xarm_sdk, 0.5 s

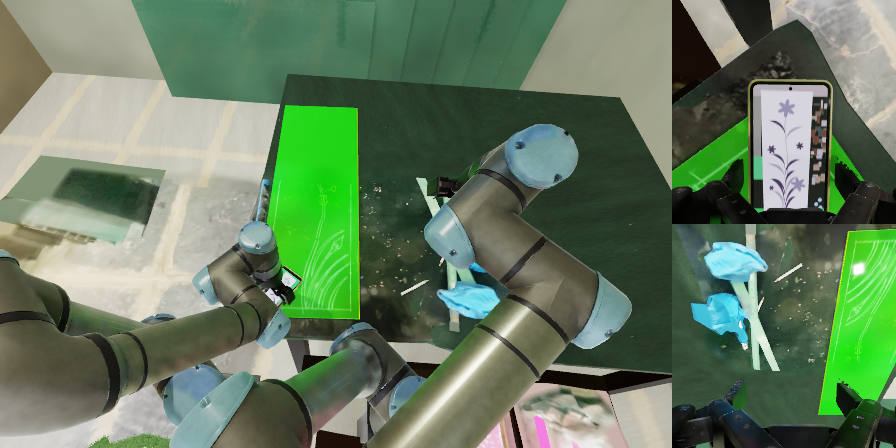R 373 -285 420, 49 -2 -87, 2 100 -2, 88. L 301 130 21, 0 0 -100, 57 82 0, 87. Camera -81 -40 989, 54 0 -84, 5 -100 3
right.set_servo_cartesian([373.2, -284.6, 419.6, -178.9, 29.1, 179.3])
right.set_gripper_position(850)
left.set_servo_cartesian([300.6, 129.6, 21.2, 179.8, 0.1, 145.0])
left.set_gripper_position(848)

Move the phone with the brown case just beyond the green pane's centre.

left.set_servo_cartesian([299.9, 130.7, 15.0, 179.8, 0.1, 144.9])
